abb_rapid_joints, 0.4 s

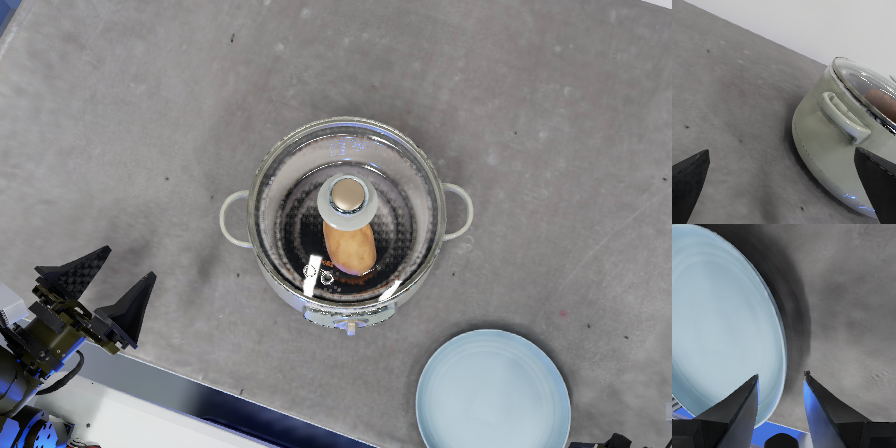R joints -33 86 50 -65 -29 -27, 203 -337 56, 8 50 -86, -15 -85 -51, 26. L joints 3 2 1 -10 21 -24, 229 251 125, 92 -30 -23, -17 -87 47, 88. Camera 193 -23 812, 24 8 -97, 32 -95 0
T_ROB_R: MoveAbsJ [-33.5,86.2,49.8,-64.5,-29.4,-27.2], vmax, fine, tool0;
T_ROB_R: g_MoveTo 25.8;
T_ROB_L: MoveAbsJ [2.9,1.5,0.9,-10.5,20.8,-23.6], vmax, fine, tool0;
T_ROB_L: g_MoveTo 88.2;

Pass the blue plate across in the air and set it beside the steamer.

T_ROB_R: MoveAbsJ [-31.0,87.3,45.8,-58.1,-30.1,-24.3], vmax, fine, tool0;
T_ROB_R: g_MoveTo 24.4;
